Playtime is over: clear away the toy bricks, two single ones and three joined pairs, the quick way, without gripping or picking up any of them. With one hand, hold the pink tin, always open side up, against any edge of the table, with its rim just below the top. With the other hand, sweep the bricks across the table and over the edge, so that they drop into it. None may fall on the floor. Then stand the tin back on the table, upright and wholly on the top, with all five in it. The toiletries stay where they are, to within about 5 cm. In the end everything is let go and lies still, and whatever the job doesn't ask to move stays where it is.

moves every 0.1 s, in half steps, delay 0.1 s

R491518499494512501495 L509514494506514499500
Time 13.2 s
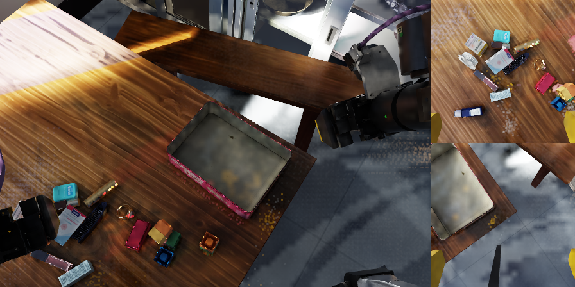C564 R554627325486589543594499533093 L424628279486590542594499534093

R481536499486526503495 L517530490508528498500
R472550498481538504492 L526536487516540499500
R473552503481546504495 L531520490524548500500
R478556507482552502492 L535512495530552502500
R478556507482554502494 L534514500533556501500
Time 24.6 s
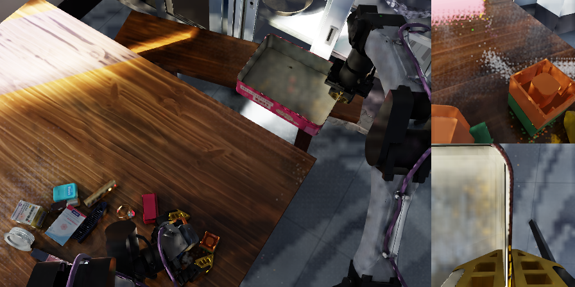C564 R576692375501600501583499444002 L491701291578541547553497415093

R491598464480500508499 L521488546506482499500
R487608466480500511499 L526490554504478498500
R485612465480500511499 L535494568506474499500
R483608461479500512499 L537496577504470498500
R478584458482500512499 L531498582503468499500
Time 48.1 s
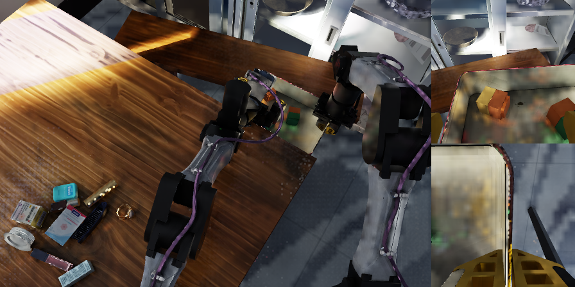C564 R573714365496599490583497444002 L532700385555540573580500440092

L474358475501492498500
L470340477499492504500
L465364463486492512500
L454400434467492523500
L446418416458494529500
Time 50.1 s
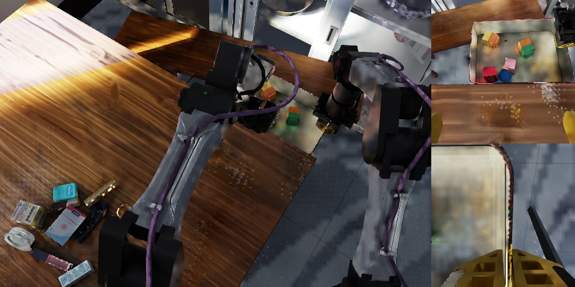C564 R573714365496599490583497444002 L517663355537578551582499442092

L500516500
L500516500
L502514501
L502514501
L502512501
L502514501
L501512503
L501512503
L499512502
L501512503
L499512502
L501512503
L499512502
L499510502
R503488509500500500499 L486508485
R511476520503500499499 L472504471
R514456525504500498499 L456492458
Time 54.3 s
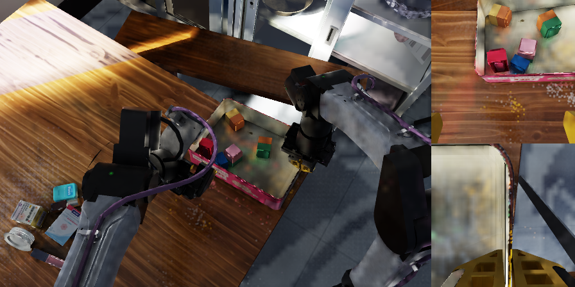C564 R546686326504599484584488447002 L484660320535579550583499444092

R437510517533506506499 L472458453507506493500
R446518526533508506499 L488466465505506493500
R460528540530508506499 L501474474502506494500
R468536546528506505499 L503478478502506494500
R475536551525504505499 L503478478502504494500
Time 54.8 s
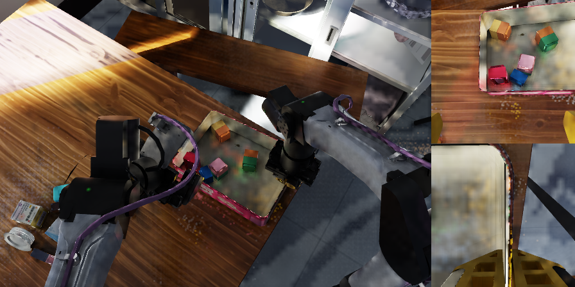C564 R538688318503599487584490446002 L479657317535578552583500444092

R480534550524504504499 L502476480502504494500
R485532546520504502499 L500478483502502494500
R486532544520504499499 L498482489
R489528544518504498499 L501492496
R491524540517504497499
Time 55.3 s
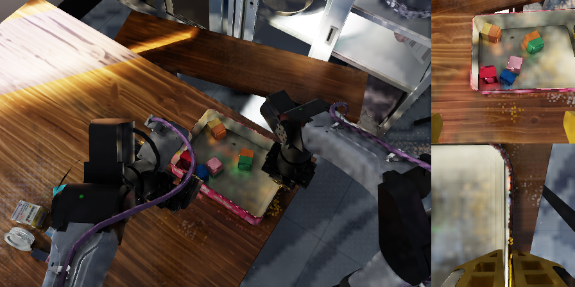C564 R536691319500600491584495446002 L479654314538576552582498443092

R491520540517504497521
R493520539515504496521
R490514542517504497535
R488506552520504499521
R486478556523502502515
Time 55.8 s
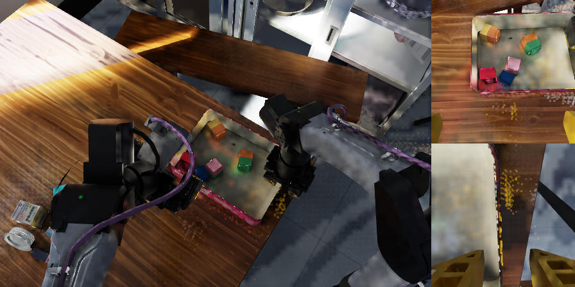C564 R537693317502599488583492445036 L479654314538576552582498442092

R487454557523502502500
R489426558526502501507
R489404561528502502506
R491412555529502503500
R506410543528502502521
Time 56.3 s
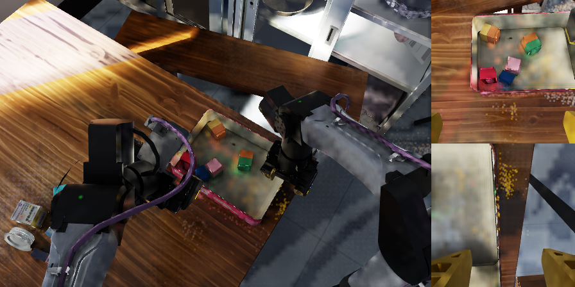C564 R537685317502599486583490446051 L479654314538576552582498442092

R519414533526502501521
R524414532526502501511
R516434540528500502500
R519442543528500502522
R516450543528500502522
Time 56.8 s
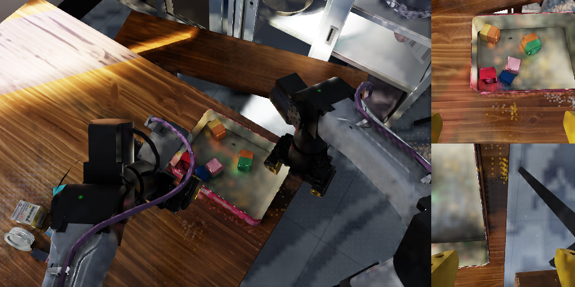C564 R540673314503599485583490445076 L479654314538576552582498442092

R517450546529500503512
R515450549532500503500
R511454551532500503500
R510460553532500503500
R508462555532500503500
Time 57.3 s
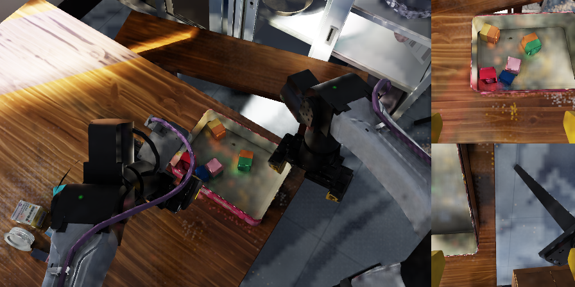C564 R543668311503599484583489445093 L479654314538576552582498442092

R510462556532500503500
R507462556532500503500
R507464556534500504500
R503470558534500504500
R502474560532500503500
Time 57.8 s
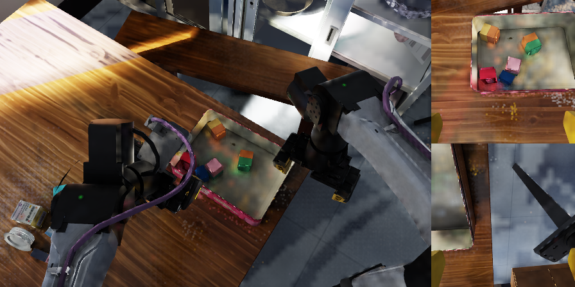C564 R545665310502599483583489445093 L479654314538576552582498442092

R498478562532500503500
R498478562532500503500
R499480565532500503500
R499480565532500503500
R498484559532500503500
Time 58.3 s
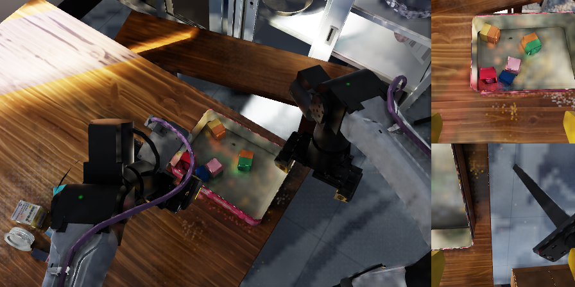C564 R545663311502599485583490445093 L479654314538576552582498442092

R495490550528500502500
R493496541522500503500
R492498533515500503500
R493500524510500502500
R494500515506500502500
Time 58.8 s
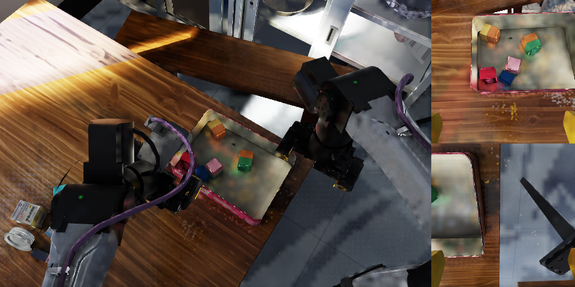C564 R545661316502600495583496445093 L479654314538576552582498442092

R497502508
hold
hold
hold
hold
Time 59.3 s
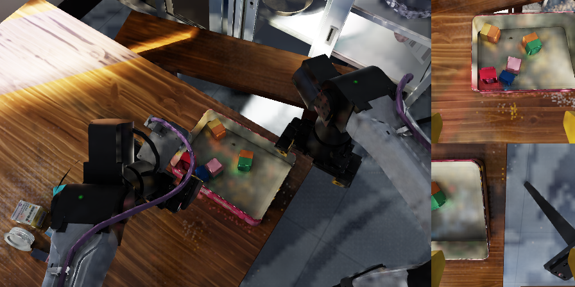C564 R545661317501600498583498445093 L479654314538576552582498442092

hold
hold
hold
hold
hold
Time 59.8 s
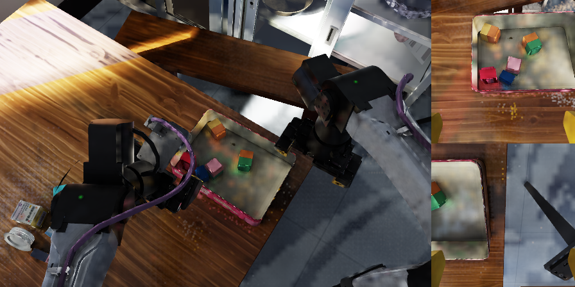C564 R545661317501600498583498445093 L479654314538576552582498442092

hold
hold
hold
hold
hold
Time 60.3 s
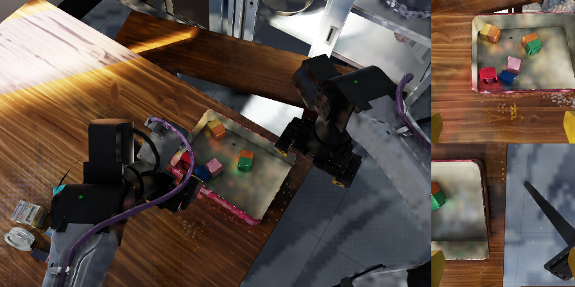C564 R545661317501600498583498445093 L479654314538576552582498442092

done
